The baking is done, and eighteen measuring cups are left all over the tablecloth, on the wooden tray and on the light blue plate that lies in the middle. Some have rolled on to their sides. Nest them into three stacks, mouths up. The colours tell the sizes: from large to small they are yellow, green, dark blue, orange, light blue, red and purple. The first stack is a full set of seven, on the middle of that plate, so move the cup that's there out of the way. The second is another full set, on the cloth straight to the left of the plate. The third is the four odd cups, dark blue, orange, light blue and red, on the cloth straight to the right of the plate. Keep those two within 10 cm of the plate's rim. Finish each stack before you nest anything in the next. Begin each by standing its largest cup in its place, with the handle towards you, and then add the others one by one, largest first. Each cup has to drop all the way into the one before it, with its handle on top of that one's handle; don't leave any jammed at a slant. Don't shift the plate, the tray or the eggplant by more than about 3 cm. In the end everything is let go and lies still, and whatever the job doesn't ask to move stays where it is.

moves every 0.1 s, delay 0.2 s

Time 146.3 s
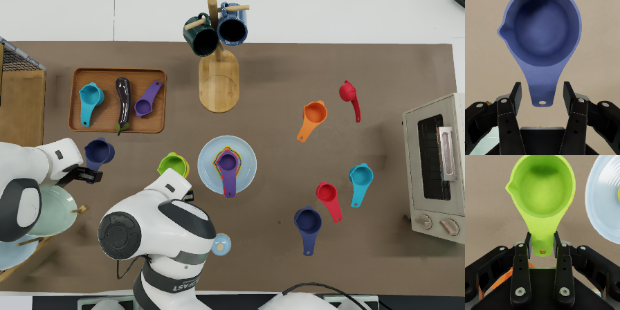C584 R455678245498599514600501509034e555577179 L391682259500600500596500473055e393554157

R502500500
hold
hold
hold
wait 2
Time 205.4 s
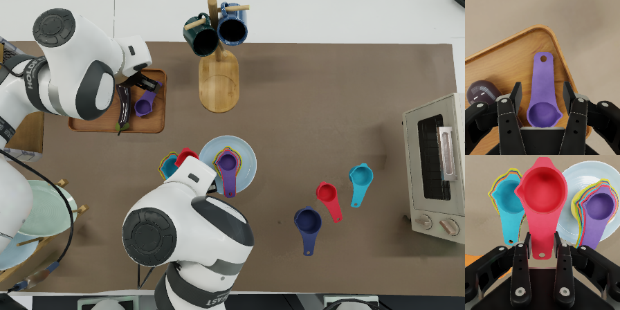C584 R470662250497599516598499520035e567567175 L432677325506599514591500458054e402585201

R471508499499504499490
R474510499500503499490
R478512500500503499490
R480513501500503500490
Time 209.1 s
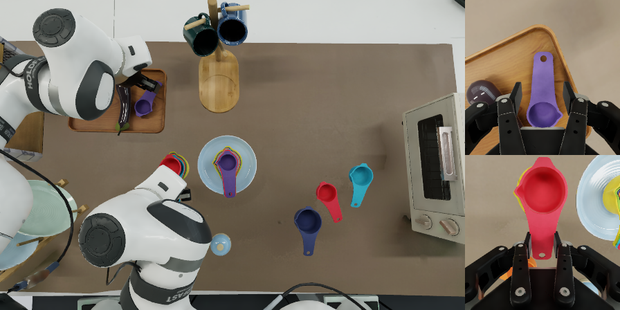C584 R455669246500599515599498510035e557576179 L432677325506599514591500458054e402585202

R500504501 L500506500
R499505501 L500509499
R499506501 L500511499
R498507502 L500513500
R497508502 L500513500
R497507503 L500511501
R496508504 L500510502
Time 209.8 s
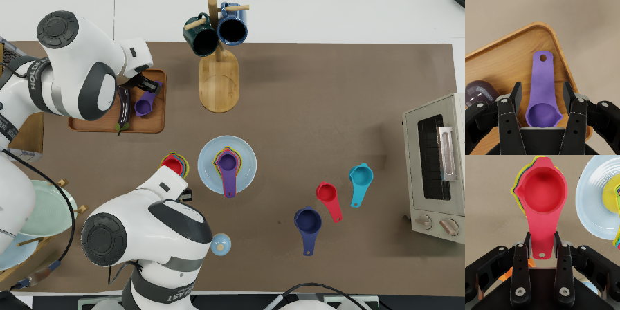C584 R456670246501599514599498510035e557576179 L432679325506599512591500458054e402586202

R495509504 L500511502
R495509504 L500510502
R495511505 L499512501
R495512505 L499512501
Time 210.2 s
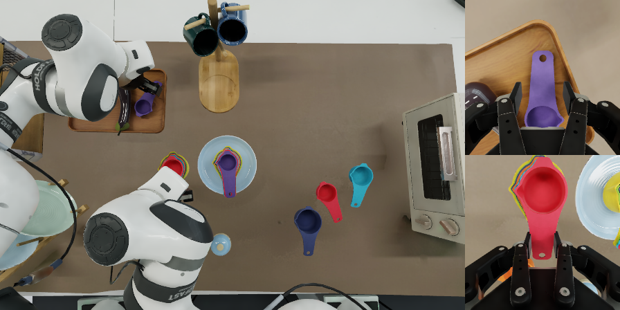C584 R457671245501599514599497511035e557576179 L432681325506599512591499458054e403587203

R494512505 L499512501
R494512506 L499512500
R494513505 L499513500
R494514505 L499512499
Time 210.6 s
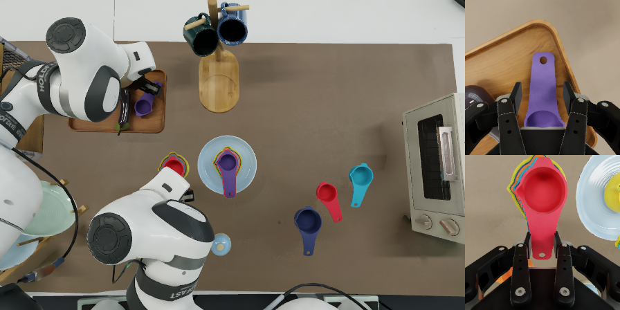C584 R457673245501599514599498511035e557576179 L432684325506599512591499458054e403588203

R494514505 L499509499
R494514505 L499507499
R494513504 L499504499
R494513504 L499503499
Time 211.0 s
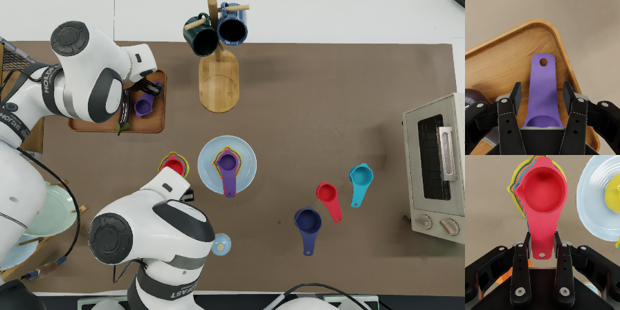C584 R457673245501599514599498511035e557576179 L432686325507599512591499458054e403589204

R494513504 L499503499
R494513504 L499503499
R495512504 L499503498
R495507504 L498502497
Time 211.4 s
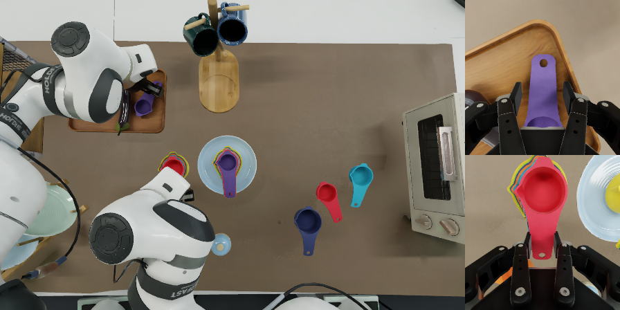C584 R456674245500599514599498511035e557576179 L432686325507599513591499458054e403589204

R496499503 L498500497
R498497502 L498498497
R498497502 L498496498
R498497502 L498496498
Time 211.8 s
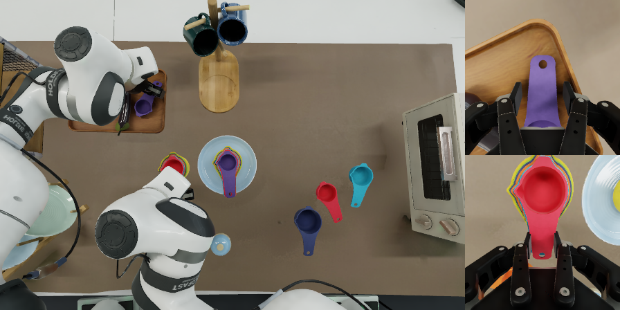C584 R456677246499599514599499510035e556578180 L432688325507599514591499458054e403588204

R498497502 L498497499
R499498501 L498499499
hold
hold
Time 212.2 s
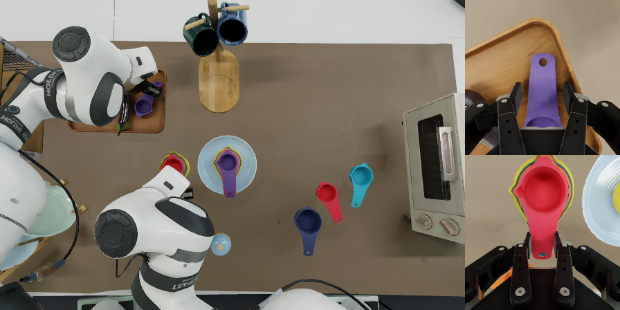C584 R455676247499599515599500510035e556578180 L432687325506599514591500457054e403588203

R501499498
R501499498
hold
hold
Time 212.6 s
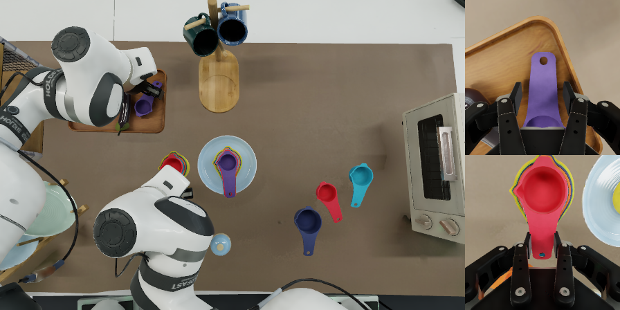C584 R455676247499599515599499510035e556578180 L432687325506599514591500458054e402587203

hold
hold
hold
R500499500499500500520 L501500501500500500460
R500499500499500500520 L501500501500500500460
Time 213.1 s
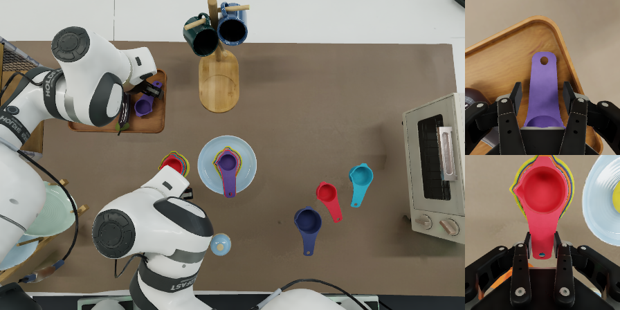C584 R455676246500599515599499510035e556578180 L432687325506599514591500458054e402587203

R500489500499500501520 L501499501500500500460
R500479499499500501512 L501499501500500500464
R507474495 L501487500500501500464
R515471490 L501474500500502500464
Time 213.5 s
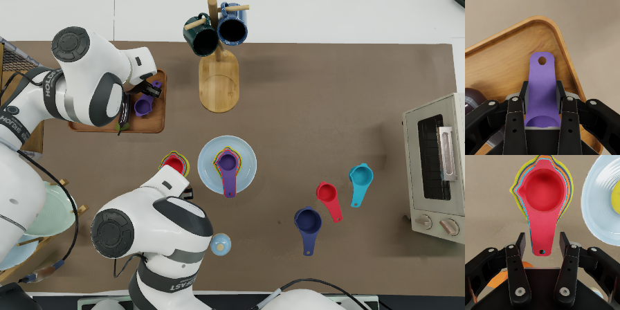C584 R455675247500599515600499510054e556578180 L432687325506599514591500458036e402587203

R525475484497500500500 L502466496500510500490
R535481479496500501500 L503462493501519500490
R542489476496500501500 L506466486501525499490
R547494475496500501500 L507472480500528499490
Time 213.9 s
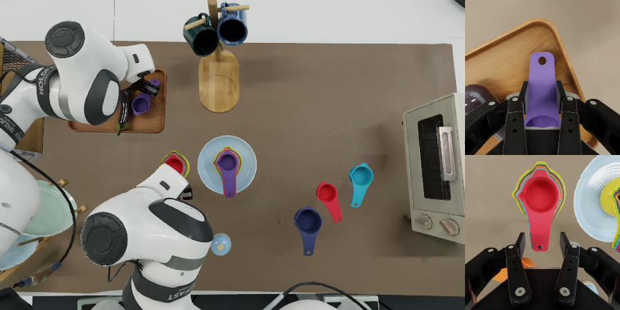C584 R457668247500599516600498509054e558575178 L432682324506599514589501454036e402585202

R547496474496499502500 L508479473499529498490
R546497474496499502500 L509484467499529498490
R546498474496499503500 L510486464499529498490
R545498474497499503500 L510487462499530497490
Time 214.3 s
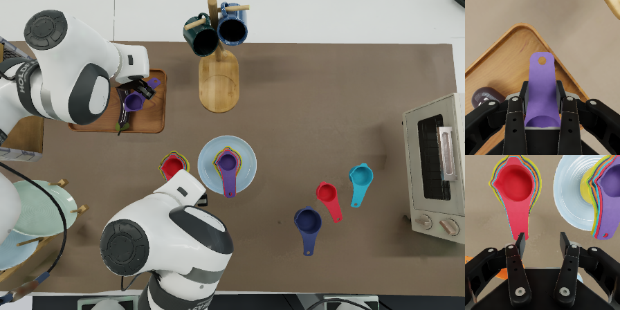C584 R469666243502599513600497507054e565568173 L434673320509599512571502430036e400580198

R545499475497499503500 L511488460499530497490
R545500475497499503500 L511488460499529497490
R545500475497500503500 L512489460499529496490
R545500475498500503500 L513490460499529496490
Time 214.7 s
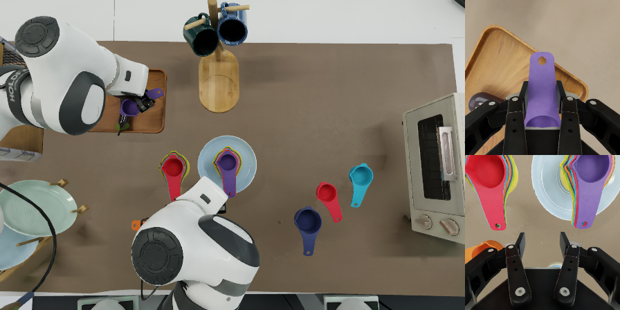C584 R478666239503599511600497506054e570562168 L436670313511599509551502414036e398575194

R545500475498500503500 L513491460499529495490
R545500475498500503500 L513491460499529495490
R546500476498500503500 L513491460499529495490
R546501477498500503500 L513491460499529496490
